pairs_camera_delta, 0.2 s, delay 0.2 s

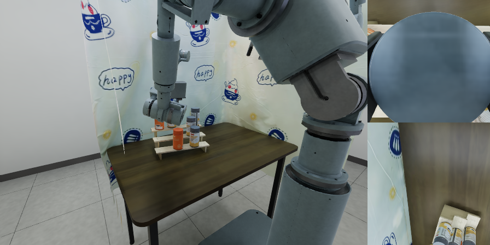R 443 -418 1007, -19 84 51, 48 53 -70, 88. L -71 -58 927, -6 90 44, 94 -10 32, 51. Camera 430, 0 -95 -30

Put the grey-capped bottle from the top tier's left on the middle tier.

R: position x=+0 y=+0 z=+0 rotation rx=+0.1 ry=+0.1 rz=+0.0 grip=-1 | L: position x=+0 y=-7 z=-3 grip=-8
